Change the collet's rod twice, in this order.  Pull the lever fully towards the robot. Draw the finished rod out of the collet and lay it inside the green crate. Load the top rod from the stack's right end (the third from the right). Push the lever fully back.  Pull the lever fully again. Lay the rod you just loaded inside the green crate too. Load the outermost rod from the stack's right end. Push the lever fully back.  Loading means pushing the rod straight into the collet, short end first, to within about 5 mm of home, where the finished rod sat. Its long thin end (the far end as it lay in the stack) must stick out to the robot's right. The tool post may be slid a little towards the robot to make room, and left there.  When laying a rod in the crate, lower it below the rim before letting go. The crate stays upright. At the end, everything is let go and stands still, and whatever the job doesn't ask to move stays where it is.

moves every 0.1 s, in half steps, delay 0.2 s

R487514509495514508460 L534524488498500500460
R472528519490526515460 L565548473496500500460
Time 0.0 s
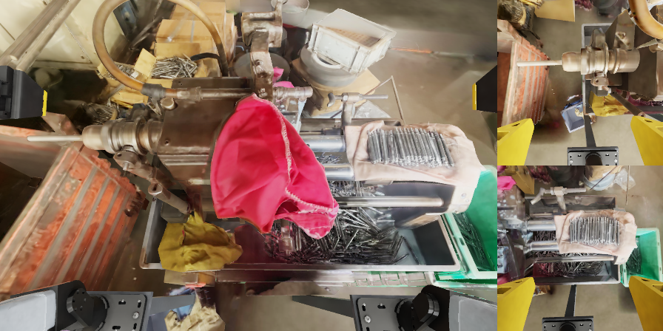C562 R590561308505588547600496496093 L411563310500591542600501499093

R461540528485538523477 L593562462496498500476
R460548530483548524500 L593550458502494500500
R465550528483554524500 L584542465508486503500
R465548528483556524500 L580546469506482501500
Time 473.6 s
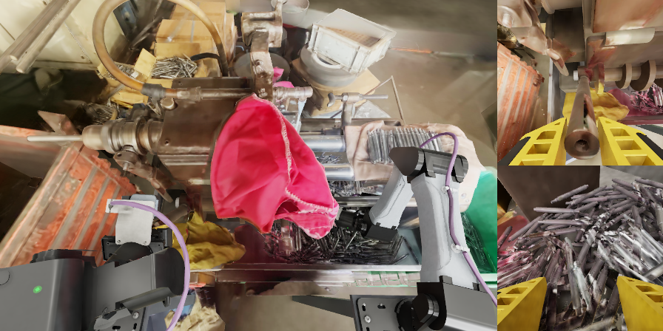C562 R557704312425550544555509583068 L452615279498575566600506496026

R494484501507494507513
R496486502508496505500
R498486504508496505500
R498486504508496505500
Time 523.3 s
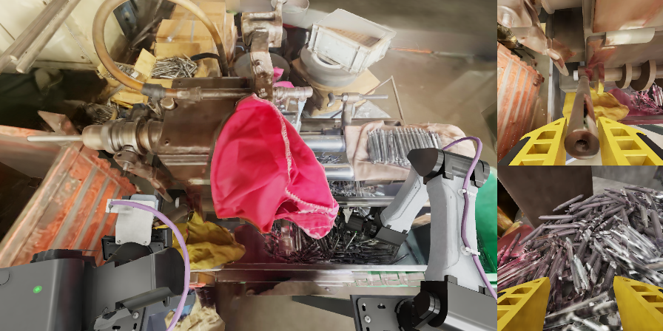C562 R562700310424544548558515580061 L452615279498575566600506496026

R497500488
R497500488
R497500490
R497500488
R497500488
R497500488
R497500488
R485498490502496502532
R475494493504492502532
R474494497506492501517
R472496499506490499500
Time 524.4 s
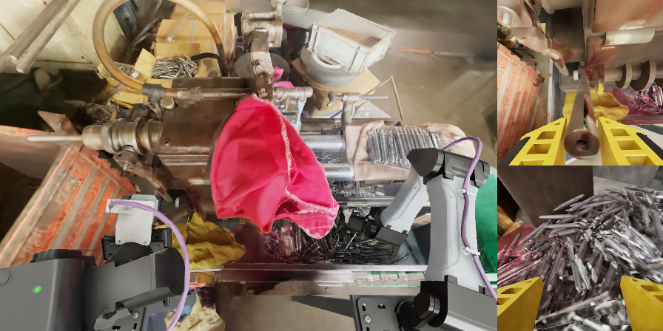C562 R561700309424544547558515580092 L452615279498575566600506496026

R474498501506492499500
R476500501506492497500
R482500502504494496500
R486506502503498494500
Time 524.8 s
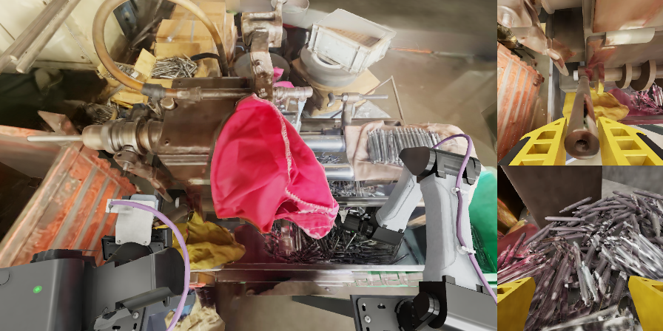C562 R557700309421543544553511584092 L452615279498575566600506496026

R488510503503498490500
R487514505501500488500
R491514505501500488500
R497510508503502490500
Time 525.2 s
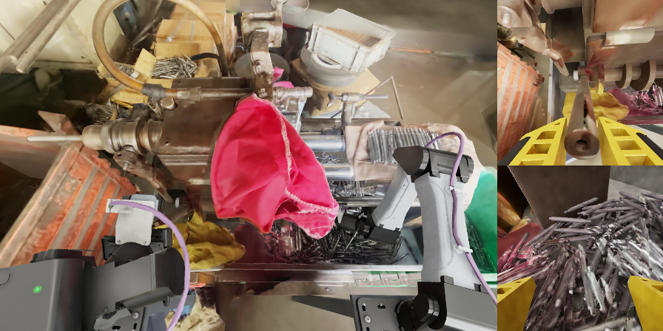C562 R555700309421545541551510586092 L452615279498575566600506496026

R501508508503504494500
R501506506503504494500
R501504506504502496500
R501504506504502496500
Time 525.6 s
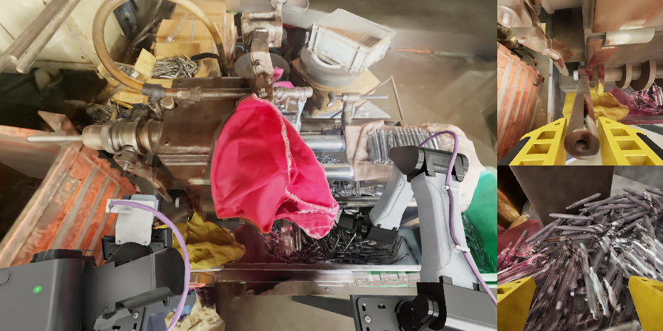C562 R554701309422547541550510586092 L452615279498575566600506496026

R501504506504502496500
R501504506504502496500
R499504506504502496500
R499504506504502496500
R501504506504502496500
R501504506504502496500
R499504506504502496500
R499504506504502496500
R500506502500502498500
R498508496496502498500
R498508496
R498508496
R498508496
R498508496
R498508496
R498506496
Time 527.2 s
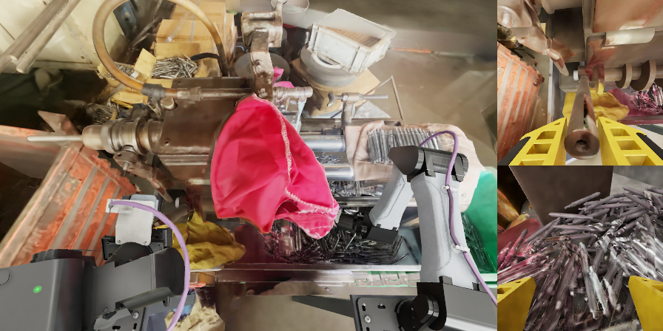C562 R554701309422548541551510586092 L452615279498575566600506496026

R498506496
R498504496
R498504496
R498504496
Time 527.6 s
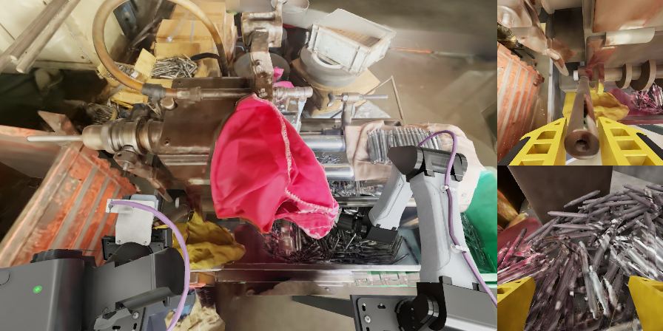C562 R554702309422548541551510585092 L452615279498575566600506496026

R498504496
R498504496
R498502496
hold
hold
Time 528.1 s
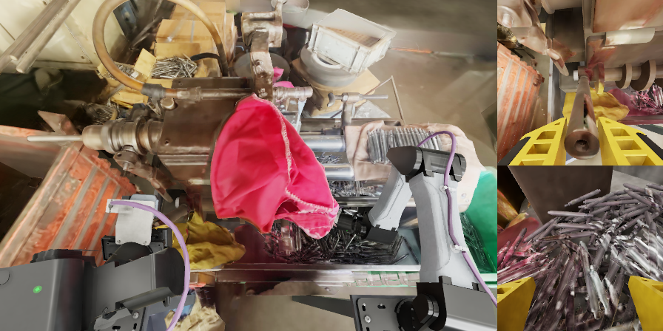C562 R554702308423548541551510585092 L452615279498575566600506496026

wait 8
R503500508502500500500
R504502519504500498500
R506502521506500499500
R507502527506500497500
R509504531509500495500
R510504533509502493500
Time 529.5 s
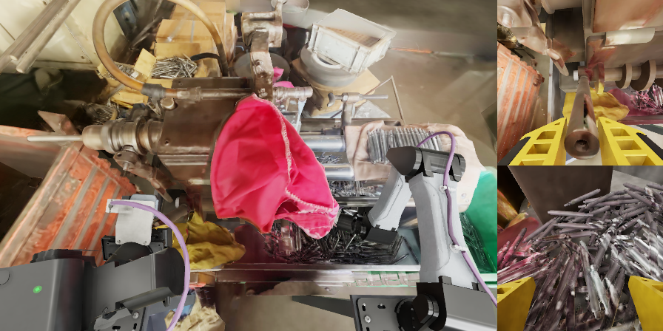C562 R554702309423548541551510585092 L452615279498575566600506496026

R509504531509502495500
R511506527507502493500
R513508526505502492500
R512506521505502492500
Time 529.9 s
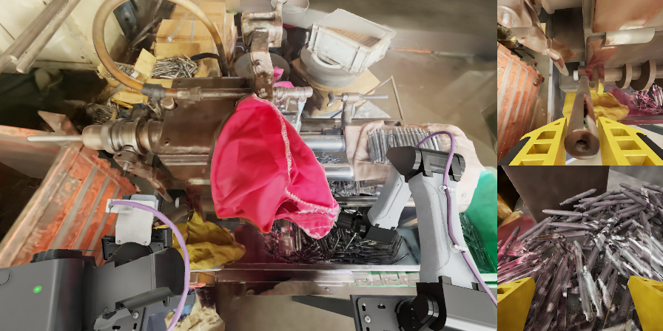C562 R555703311424549543552507585092 L452615279498575566600506496026

R508504519503502494500
R508502517
R506502517
R506500517
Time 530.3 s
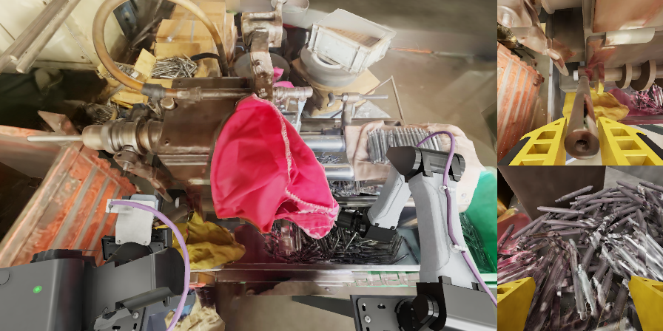C562 R555704312426551543553506584092 L452615279498575566600506496026

R504500517
R504500517
R504500517
R504500517
R504500517
R504500517
R505500513
R503500510
R502498504
hold
